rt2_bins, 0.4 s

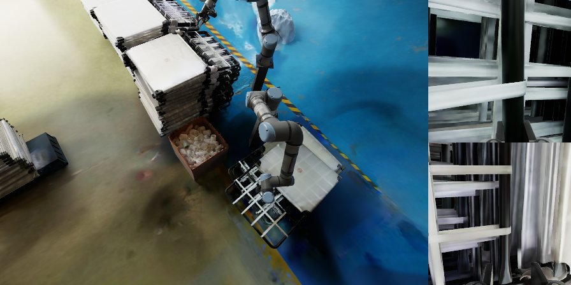R 619 -364 881, 52 24 -82, 63 54 56, 39. L -42 912 356, -26 -25 -93, -67 -65 36, 20. Camera 388 1268 1934, 2 -45 -89, -100 -7 2

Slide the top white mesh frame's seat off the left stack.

0 128 128 128 128 128 128 143 150 146 115 128 128 128 255
